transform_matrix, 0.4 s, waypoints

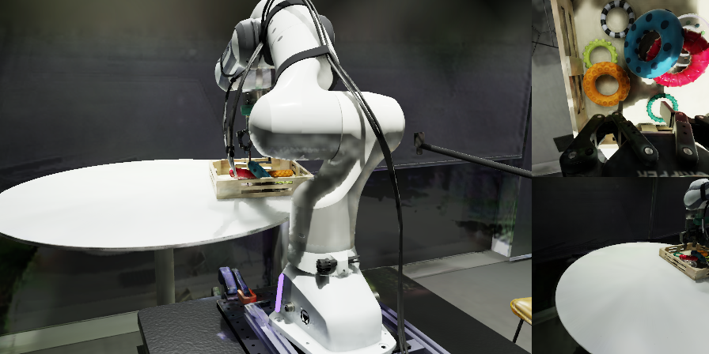R 721 -177 65, -11 0 -99, 28 96 -4, 60. Camera -641 381 359, 89 -38 -23, -39 -92 0
matrix: -0.954 0.276 -0.112 0.721 0.279 0.960 -0.005 -0.177 0.107 -0.036 -0.994 0.065; gripper: 0.060

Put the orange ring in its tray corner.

matrix: -0.914 0.360 -0.186 0.700 0.364 0.931 0.016 -0.198 0.179 -0.053 -0.982 0.062; gripper: 0.040
